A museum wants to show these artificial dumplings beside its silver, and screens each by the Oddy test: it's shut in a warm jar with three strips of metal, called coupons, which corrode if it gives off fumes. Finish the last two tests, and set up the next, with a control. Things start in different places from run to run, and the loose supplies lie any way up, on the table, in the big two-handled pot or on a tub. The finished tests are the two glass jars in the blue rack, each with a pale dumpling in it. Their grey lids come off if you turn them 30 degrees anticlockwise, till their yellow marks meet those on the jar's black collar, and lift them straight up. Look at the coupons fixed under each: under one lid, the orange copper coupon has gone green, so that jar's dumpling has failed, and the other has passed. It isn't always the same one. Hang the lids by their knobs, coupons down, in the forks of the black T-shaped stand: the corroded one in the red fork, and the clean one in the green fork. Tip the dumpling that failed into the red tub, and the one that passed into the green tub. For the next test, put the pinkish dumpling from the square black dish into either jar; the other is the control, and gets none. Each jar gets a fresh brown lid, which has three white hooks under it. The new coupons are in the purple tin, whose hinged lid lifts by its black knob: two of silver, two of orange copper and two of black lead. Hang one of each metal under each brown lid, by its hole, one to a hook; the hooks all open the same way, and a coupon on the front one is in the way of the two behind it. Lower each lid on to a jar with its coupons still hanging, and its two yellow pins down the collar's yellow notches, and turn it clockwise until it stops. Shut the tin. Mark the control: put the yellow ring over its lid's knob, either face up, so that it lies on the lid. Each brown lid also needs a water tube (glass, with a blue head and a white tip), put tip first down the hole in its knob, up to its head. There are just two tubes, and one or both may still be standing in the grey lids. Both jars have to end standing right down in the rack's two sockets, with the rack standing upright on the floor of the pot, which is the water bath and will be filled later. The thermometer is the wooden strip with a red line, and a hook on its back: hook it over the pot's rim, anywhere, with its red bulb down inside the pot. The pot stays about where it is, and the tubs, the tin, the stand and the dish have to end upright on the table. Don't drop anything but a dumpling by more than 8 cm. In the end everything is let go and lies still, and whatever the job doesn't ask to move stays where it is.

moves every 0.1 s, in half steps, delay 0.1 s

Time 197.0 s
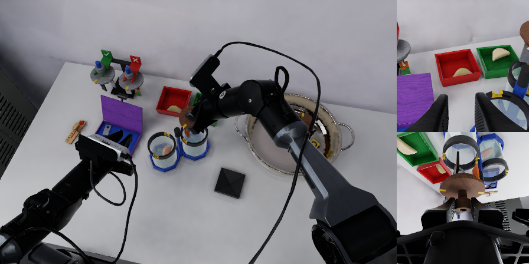C561 R492653347452580536445504417026 L456650335541532585590501456016

R502466500 L637522507514544491494
R504468499 L637518511518542490500
R504480499 L611510519516530488500
R504492499 L588502520514520491500
L550500514509512496500
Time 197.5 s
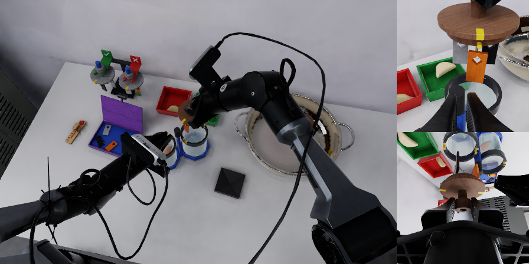C561 R492647347452580536445505416026 L480656338563524574576501435007

L524500505506506499500
L508502500
L504504499
L506504499
L506504499
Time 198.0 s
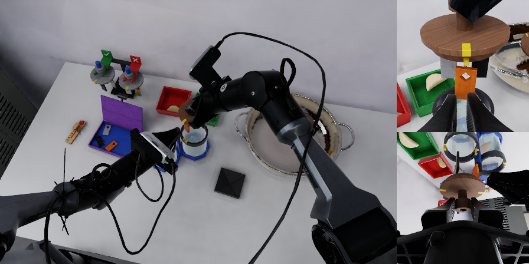C561 R492647347452580536446505416026 L484656339566521572574501433007

L503502497
hold
hold
hold
hold
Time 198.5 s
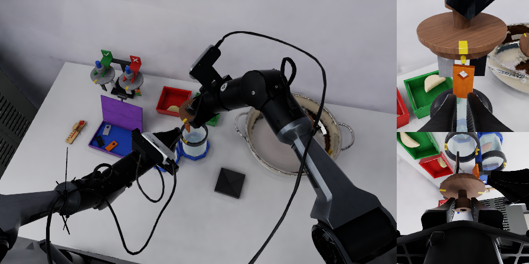C561 R493646347453580536446506416026 L485656339566521572573502432007

hold
L506502507
L511502512
L516498517
L516496517
L514496517
L512500516
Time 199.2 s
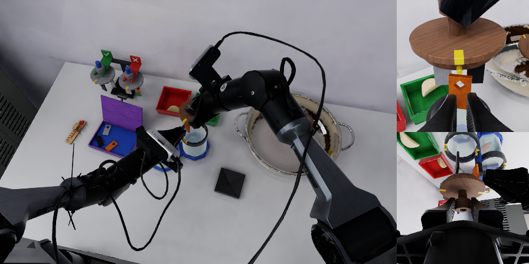C561 R493647347453580536446506416026 L488656341567521571572502431007

L510500516
L508502517
L508502517
L509504514
L506504511
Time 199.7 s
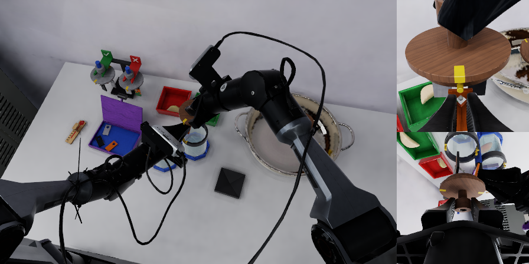C561 R493647347453580536446506416026 L490655344567520571572502431007

L502504508
L499504504
L497504503
L486504493
L475504481
L467504472
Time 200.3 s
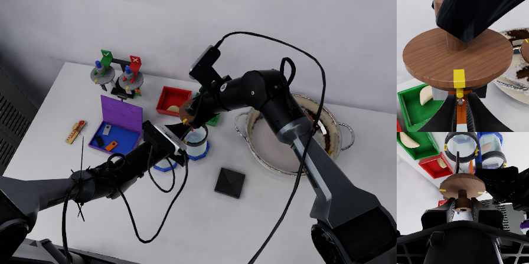C561 R493647347453580536446506416026 L490656344567521571573502431007

L462500467
L473498477
L483494489
L491492496
L493490497
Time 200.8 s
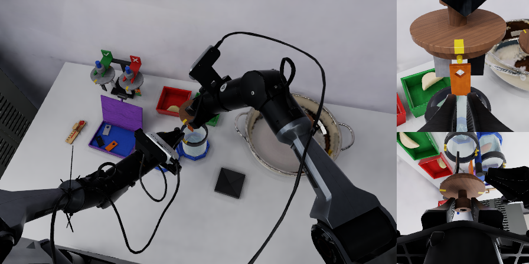C561 R493647346453581536446505416026 L486657340566523571573502432007

L495492497
L495492497
L496494499
L498496498
hold
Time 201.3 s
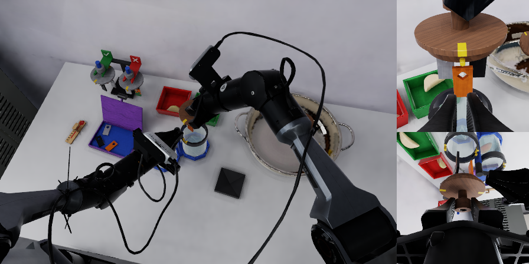C561 R493647346453581536446505416026 L485656340566522572573502432007

hold
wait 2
L492500490498500500517
L481502480498500500517
R498504500 L459502470497496503509
R498508500498500502490 L440504468495490505500
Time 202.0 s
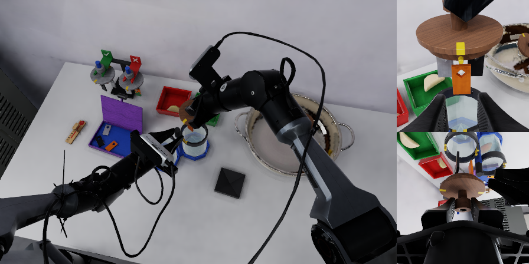C561 R493647347453580536446506416026 L483655337566521572573502432023

R498520502 L413496476490478508500
R498532500498502502490 L393494486486470511500
R500542500 L381490499482460512500
R500544502 L379490508482456510500
R500528500 L398494510485462507500
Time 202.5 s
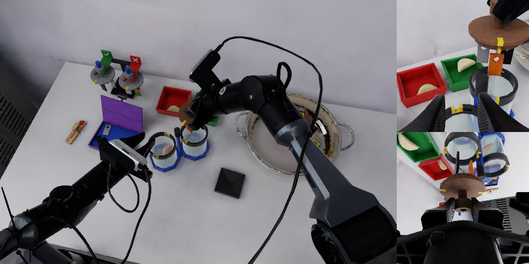C561 R492651348452580537444505417026 L465651333552526581584503445023

R500516498 L415492512489468504500
R501512496 L449494511494480501500
R501510496 L477496507496490501500
R501510496 L495498503
R501508496
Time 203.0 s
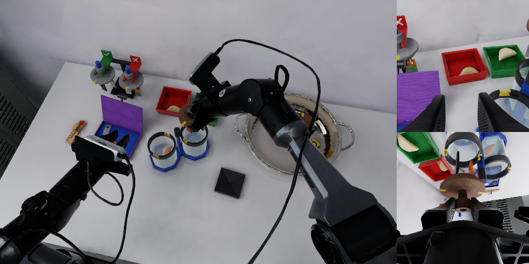C561 R492652348452579537444505417026 L451650334537532587592502460023

R503508495 L498496502
R501506496 L499496504
L500498502
L500498502
hold
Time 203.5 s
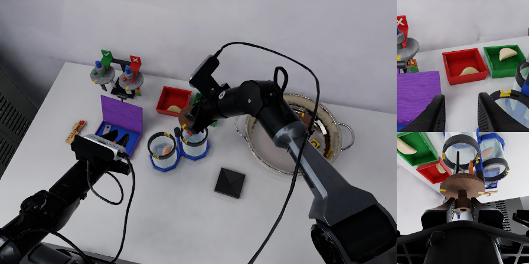C561 R492654347452580536445504417026 L451650335537532587592502461023

hold
hold
hold
hold
R505506503500502500490
R510516506
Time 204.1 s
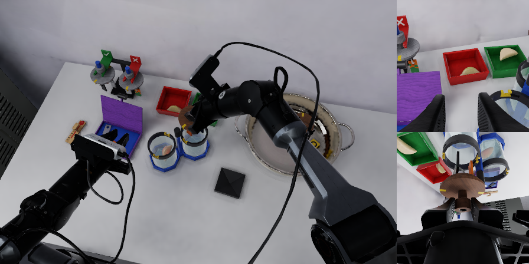C561 R492654347452580536445504417026 L451649335537532587592502461023

R510530506
R507540505
R505546505
R503546503
R497542503
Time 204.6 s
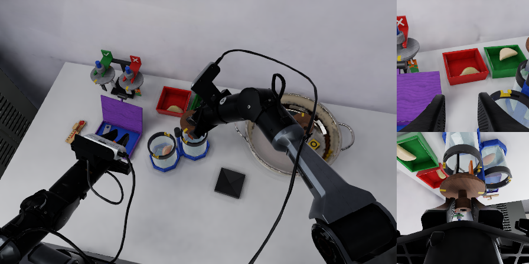C561 R493660347452580536445504417026 L451649335537532587592502461023

R492540500
R494538499
R496536501
R496528499
R496518499
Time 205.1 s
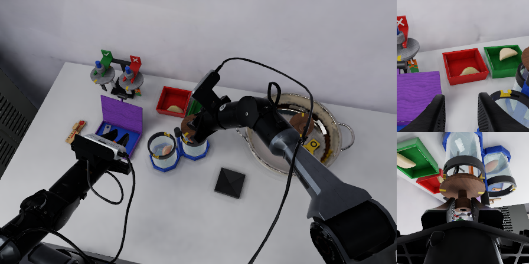C561 R493666348452580537444505418026 L451649335537532587592502461023

R496510499
R495508497
R498508498
R497508497
R498508498
R498506498
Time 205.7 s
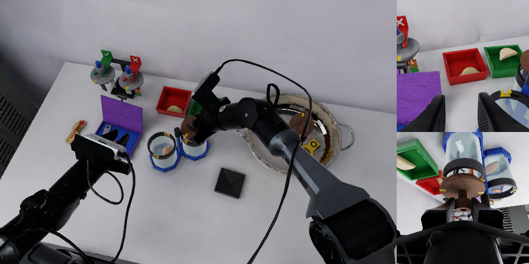C561 R493668348452580537444505417026 L451649335537532587592502461023

R498504498
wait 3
R500504500
R498510498
R498514500
R500518500
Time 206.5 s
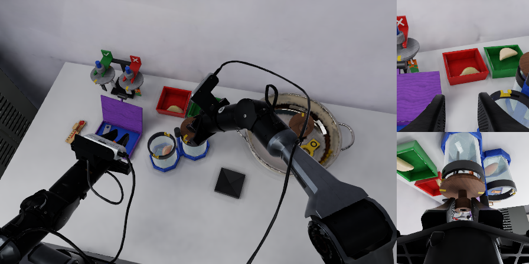C561 R492669347452580537444504417026 L451649335537532587592502461023

R500518500
R500518500
R500512502
R500508502
R502504500
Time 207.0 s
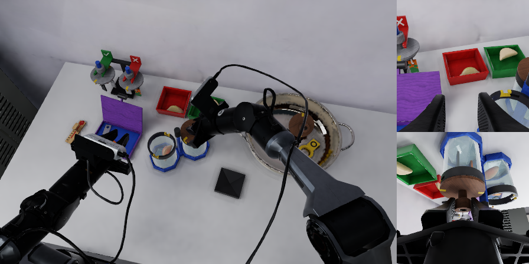C561 R492672347452580537444504417026 L451649335537532587592502461023

R502504500
R502504500
R502504500
R502504500
R502504500
R502504500
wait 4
R502502500500502498509
hold
R502502502500514500500
R502500502500522500500
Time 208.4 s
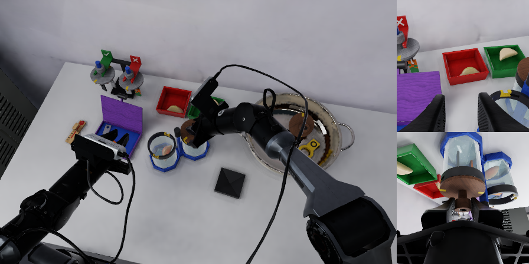C561 R492672347452579537443504418027 L451649335537532587592502461023

R502500502500534500500
R502500502500538500500
R504500501500540500500
R504498501498538500500
R504500501498536500500
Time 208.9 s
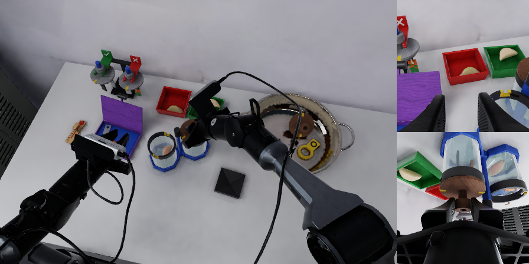C561 R492672348462579548426505433027 L451649335537532587592502461023

R504500499498534500500
R504500499498532502500
R503500497498532500500
R503500497498534500500
R503500497496536501500
